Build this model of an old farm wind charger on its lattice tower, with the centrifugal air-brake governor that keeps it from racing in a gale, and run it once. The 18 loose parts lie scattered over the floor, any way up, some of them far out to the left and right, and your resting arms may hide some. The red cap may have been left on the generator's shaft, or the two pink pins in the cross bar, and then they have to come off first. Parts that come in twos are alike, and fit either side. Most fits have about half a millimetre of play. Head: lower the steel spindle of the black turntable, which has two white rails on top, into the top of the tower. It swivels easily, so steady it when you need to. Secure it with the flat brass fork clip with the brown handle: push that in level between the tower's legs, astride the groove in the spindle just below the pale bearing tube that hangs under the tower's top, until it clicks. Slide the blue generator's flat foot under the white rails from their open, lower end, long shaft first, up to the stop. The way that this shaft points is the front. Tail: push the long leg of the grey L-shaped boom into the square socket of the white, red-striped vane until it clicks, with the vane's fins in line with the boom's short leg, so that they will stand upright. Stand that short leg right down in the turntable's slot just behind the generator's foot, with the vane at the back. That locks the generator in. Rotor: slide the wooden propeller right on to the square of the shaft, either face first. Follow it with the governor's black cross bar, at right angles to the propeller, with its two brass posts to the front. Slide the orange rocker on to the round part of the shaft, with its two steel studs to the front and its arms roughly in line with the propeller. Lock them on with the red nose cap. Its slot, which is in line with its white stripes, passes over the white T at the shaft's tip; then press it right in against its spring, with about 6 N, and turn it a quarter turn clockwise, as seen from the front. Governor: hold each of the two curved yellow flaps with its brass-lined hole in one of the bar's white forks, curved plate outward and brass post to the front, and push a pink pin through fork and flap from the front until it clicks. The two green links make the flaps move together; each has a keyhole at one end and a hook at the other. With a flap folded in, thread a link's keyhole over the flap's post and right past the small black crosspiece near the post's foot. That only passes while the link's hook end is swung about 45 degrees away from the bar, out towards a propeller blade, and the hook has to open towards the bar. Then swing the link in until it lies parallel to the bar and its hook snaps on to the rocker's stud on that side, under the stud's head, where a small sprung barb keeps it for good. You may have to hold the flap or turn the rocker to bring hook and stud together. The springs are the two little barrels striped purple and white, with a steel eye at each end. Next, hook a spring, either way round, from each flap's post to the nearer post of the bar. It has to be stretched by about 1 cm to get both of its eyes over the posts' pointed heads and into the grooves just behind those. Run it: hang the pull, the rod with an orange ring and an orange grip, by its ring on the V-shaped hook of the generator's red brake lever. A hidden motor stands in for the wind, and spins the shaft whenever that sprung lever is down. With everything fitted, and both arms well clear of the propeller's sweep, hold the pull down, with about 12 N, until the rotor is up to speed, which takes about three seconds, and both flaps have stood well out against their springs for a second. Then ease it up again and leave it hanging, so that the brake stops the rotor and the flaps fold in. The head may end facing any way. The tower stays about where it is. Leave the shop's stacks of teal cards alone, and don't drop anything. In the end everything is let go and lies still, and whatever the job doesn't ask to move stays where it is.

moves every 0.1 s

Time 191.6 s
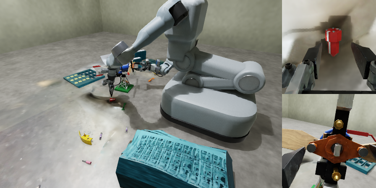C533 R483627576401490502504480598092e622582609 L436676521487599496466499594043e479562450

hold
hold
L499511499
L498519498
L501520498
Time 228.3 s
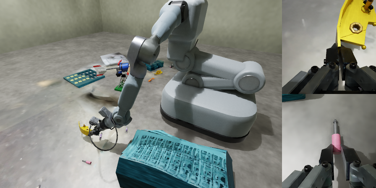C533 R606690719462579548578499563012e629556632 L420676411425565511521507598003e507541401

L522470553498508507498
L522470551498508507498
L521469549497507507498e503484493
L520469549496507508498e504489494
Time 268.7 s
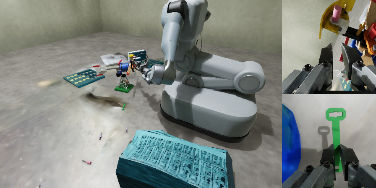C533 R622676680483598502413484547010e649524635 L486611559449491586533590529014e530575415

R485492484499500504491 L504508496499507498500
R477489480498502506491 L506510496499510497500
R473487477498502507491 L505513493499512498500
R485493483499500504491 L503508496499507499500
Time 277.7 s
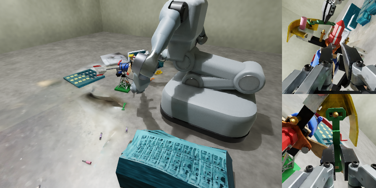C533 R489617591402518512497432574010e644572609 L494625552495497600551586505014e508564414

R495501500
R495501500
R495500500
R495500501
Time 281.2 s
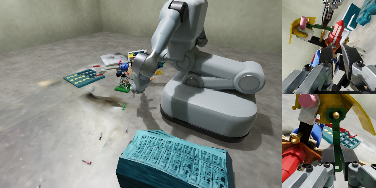C533 R486618588403521512503462592010e643576603 L494625552495497600551586505014e508564414

R498497495490501501491
R499497495489501501491
R499497497494501501491
R499498498
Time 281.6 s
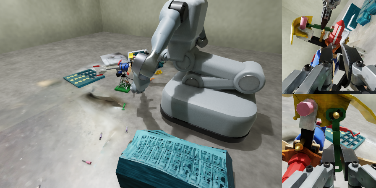C533 R486618587403521511505472596010e644577601 L494625552495497600551586505014e508564414

R499499498
R499499498
hold
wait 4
R500500499498500500491
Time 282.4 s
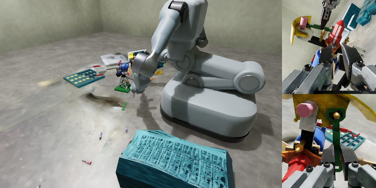C533 R485617587403521511505473596010e644577601 L494625552495497600551586505014e508564414

R500500498497500500491
R500500498496500500491
R500500498496500500491
R500500498496500500491
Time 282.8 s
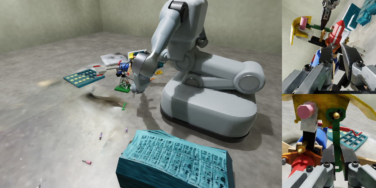C533 R485618586403521510505477597010e644577600 L494625552495497600551586505014e508564414

R500499498496501500491
R500499497494501501491
R500500497492501501491
R500501497492501500491
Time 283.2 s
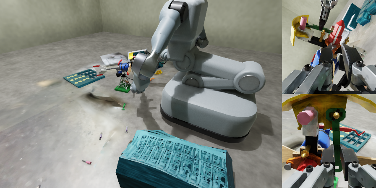C533 R485617585403521509506486599010e644578599 L494625552495497600551586505014e508564414

R501502498493502500491
R500501497493502501491
R500501497492501501491
R500502497492501500491
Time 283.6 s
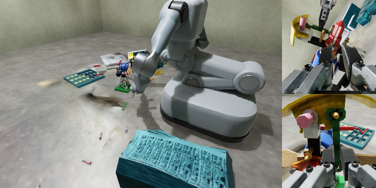C533 R485617584403521509508497600010e644579597 L494625552495497600551586505014e508564414

R501502498492501500491
R500501498492502500491
R500500498493502500491
R500500498495501500491
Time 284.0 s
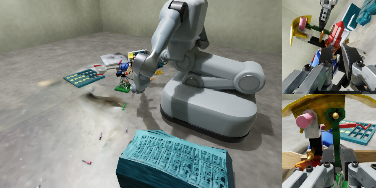C533 R485617583403522509510506599009e645579595 L494625552495497600551586505014e508564414

hold
hold
hold
R500499501502499500492
R500499502506499500492
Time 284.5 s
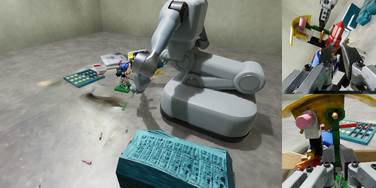C533 R485617583403522509510505599009e645579595 L494625552495497600551586505014e508564414

R500500503508499500492
R500501504507499499492
R501502506507499499492
R501501507508499499492
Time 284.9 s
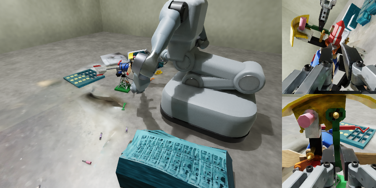C533 R485617583403521509508497600009e644579596 L494625552495497600551586505014e508564414

R501502505505499499491
R500502504
R500502503
R501502503
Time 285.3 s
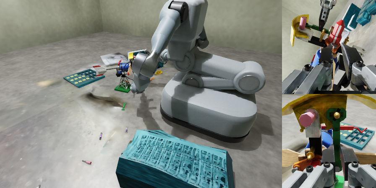C533 R485617584403521508507493600010e644579597 L494625552495497600551586505014e508564414

R501502502
R501502502
R500502502
R500502502
R500501502
hold
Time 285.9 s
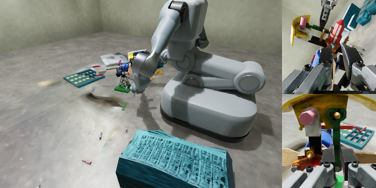C533 R485617584403521508507493599009e644578598 L494625552495497600551586505014e508564414

hold
hold
R501502499498501500491
R501505498495501500491
R501507496493501501491
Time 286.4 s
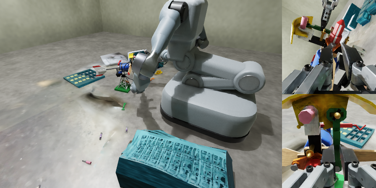C533 R485618585403522509508496600009e644579597 L494625552495497600551586505014e508564414

R501507494494501501491
R501504494496501500514
R500501495498500500509
R500499496499500500506
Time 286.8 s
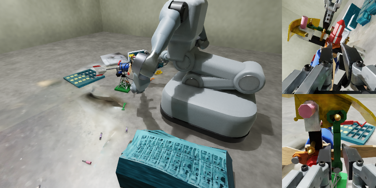C533 R486620584403522509510500600017e644579596 L494625552495497600551586505014e508564414

R500499496
R500499496
R500500496
R500500497
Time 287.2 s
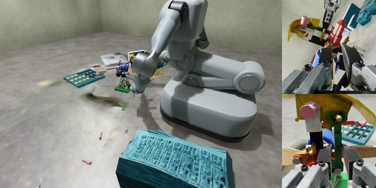C533 R486620584403522509510500600018e644579595 L494625552495497600551586505014e508563413

hold
hold
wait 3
L495500489496498497500
L490500478493497495500
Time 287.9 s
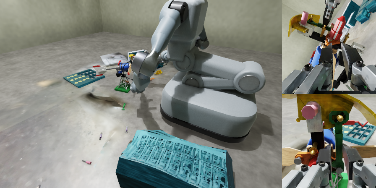C533 R485620583403522509510500600018e644580595 L492625549492501600553585503014e508560411

L489499471491497495500
L488498470491497494500
L488497469491497494500
L488497469491496494512
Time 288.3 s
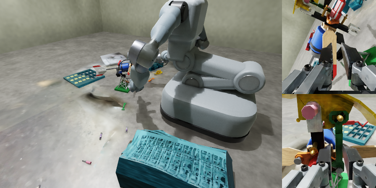C533 R485620583403522509510500600018e644580595 L486625536487515598560580495015e505546404

L489497470490496493512
L489498471490497493508
L488497470491497494500
L488498469491497494500
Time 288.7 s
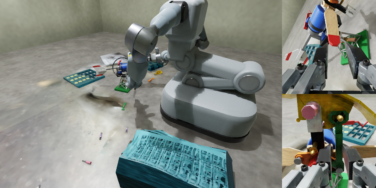C533 R485620583403522509510500600018e644580595 L479625523484531594568572488025e503530399

L489498470491497494500
L488498470490496494500
L488498469490496494500
L489498470491497494500
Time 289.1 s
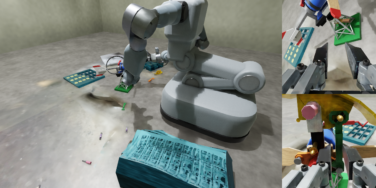C533 R485620583403522509510500600018e644580595 L473625509481546587575564483025e502515397

L489500471491497494500
L487502470490496494500
L487502472490496494500
L486505473490496495500
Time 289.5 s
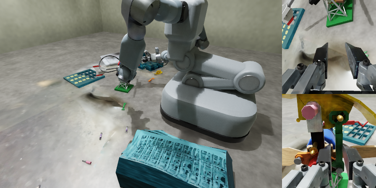C533 R485620583403522509510500600018e644580595 L469626498481558579581554479025e502504398

L486508472490495495500
L488509475491496496500
L487512475490496497500
L486516473489495496500
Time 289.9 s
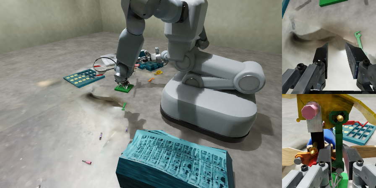C533 R485620583403522509510500600018e644580595 L463632485481572567587544477025e502499398

L487514476490495496500
L487515477490495497500
L486518475489494497500
L488517478490495497500
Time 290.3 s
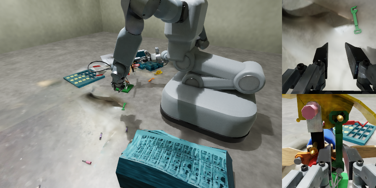C533 R485620583403522509510500600018e644580595 L458639474480583553591536478025e502499398

L488517479491495496500
L487519476490494496500
L487517478490495497500
L487517479491495497500
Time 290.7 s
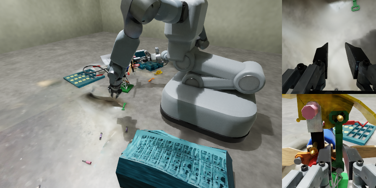C533 R485620583403522509510500600018e644580595 L455646465481590540594528480025e502503398

L486519477490494496500
L487517478490494497500
L486516479491495497500
L487519476490495496500
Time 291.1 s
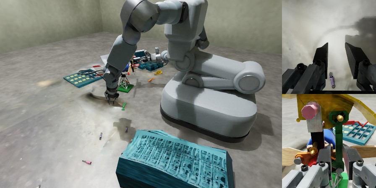C533 R485620583403522509510500600018e644580595 L451653455484596525597520484025e502510397

L486518478490494497500
L486517479491494497500
L486519477490494496500
L486517477490494497500
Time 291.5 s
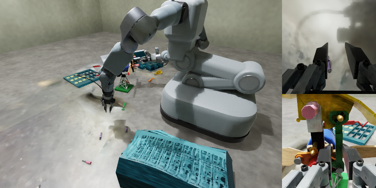C533 R485620583403522509510500600018e644580595 L446661444489599508599512489025e501521398

L485517479491494497500
L486519475490494497500
L486517478490494497500e499533509
L489516479491495497500e499532511
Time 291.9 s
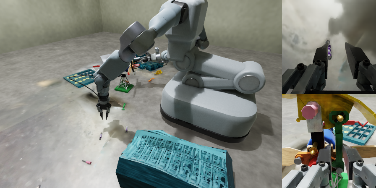C533 R485620583403522509510500600018e644580595 L441669434494599490600506496025e500534402

L489516482493495497500
L492514482493495497500
L492510487494496498500
L495508491496497499500
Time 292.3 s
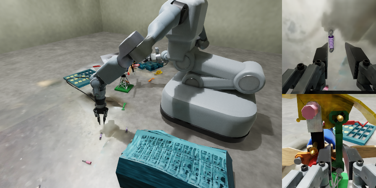C533 R485620583403522509510500600018e644580595 L437674427498598481600502501025e499542406

L496507493497498499500
L497506493497498498500
L497506495497498499500
L497505495498498499500
